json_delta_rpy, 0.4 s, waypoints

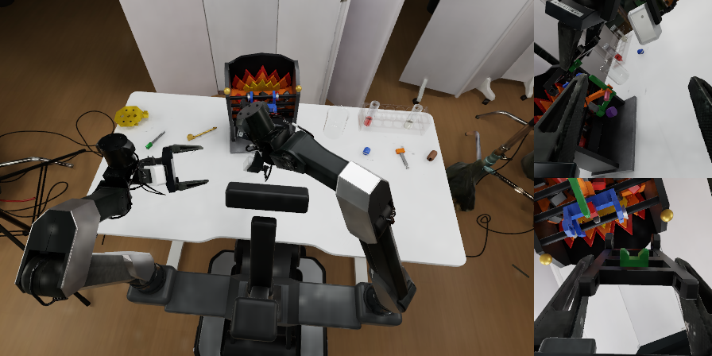R 352 54 292, 83 30 -48, -13 93 35, 60. L 214 172 285, 27 -96 -6, -75 -17 -64, 76. Camera -163 -15 902, 50 3 -87, 8 -100 1

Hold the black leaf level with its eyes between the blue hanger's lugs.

{"right": {"position": {"x": 4.2, "y": -19.9, "z": 8.6}, "rotation": {"roll": -14.9, "pitch": -5.5, "yaw": -0.4}, "grip": 0.20}, "left": {"position": {"x": 0.1, "y": -0.1, "z": 0.0}, "rotation": {"roll": 0.0, "pitch": 0.1, "yaw": 0.0}, "grip": 0.81}}
